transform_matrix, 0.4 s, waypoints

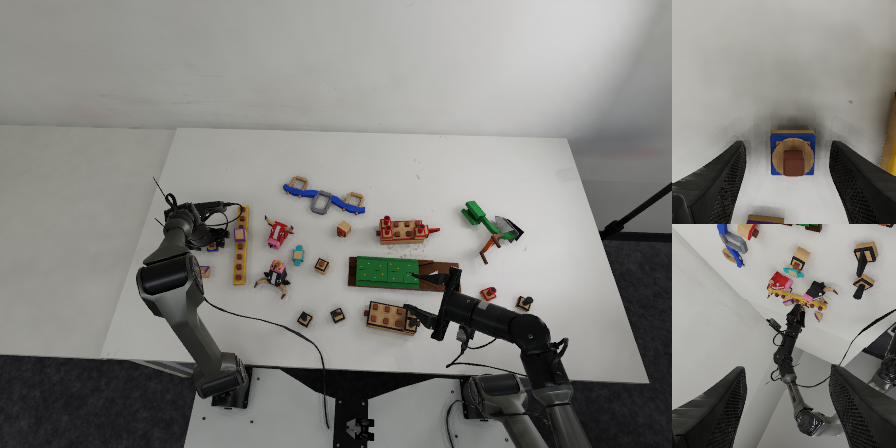R 169 -113 259, 45 77 -44, -85 23 -47, 60. L 372 433 19, 14 3 -99, 16 -99 -1, 60. Camera -81 34 996, 48 3 -88, 4 -100 -1
right matrix: 0.261 -0.854 0.451 0.169 -0.590 0.229 0.775 -0.113 -0.765 -0.468 -0.443 0.259; gripper: 0.060
left matrix: 0.978 0.161 0.136 0.372 0.158 -0.987 0.028 0.433 0.139 -0.006 -0.990 0.019; gripper: 0.060

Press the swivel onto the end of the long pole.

right matrix: 0.260 -0.854 0.451 0.169 -0.588 0.231 0.775 -0.113 -0.766 -0.467 -0.442 0.259
left matrix: 0.977 0.165 0.139 0.372 0.163 -0.986 0.023 0.431 0.140 0.000 -0.990 0.015; gripper: 0.059
